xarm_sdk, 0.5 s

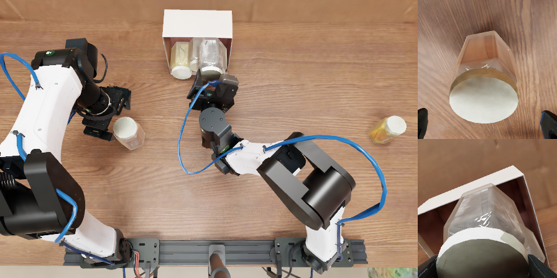R 445 20 161, 100 4 -4, 2 -93 -36, 64. L 325 258 128, -5 -17 -98, 96 -29 0, 89. Camera 63 35 791, 31 -2 -95, 0 -100 2
right.set_servo_cartesian([445.3, 19.6, 160.7, -96.8, -68.5, -81.6])
right.set_gripper_position(583)
left.set_servo_cartesian([325.3, 257.9, 128.0, 179.7, 10.3, 73.1])
left.set_gripper_position(811)

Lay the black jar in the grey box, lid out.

right.set_servo_cartesian([511.8, 13.9, 140.0, -102.3, -69.8, -76.6])
right.set_gripper_position(214)
left.set_servo_cartesian([325.1, 257.9, 127.8, 179.8, 10.4, 73.1])
